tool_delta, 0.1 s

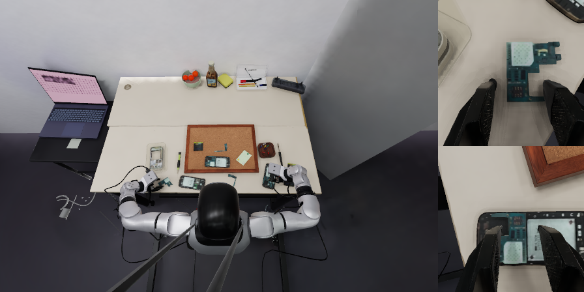R 252 953 290, -52 84 15, 26 -1 96, 33. L -314 987 266, 56 75 36, 57 -3 -82, 41. Camera 1002, -1 90 44, 100 1 0

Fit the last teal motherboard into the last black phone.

R500500500500500500501 L493499505501499500499
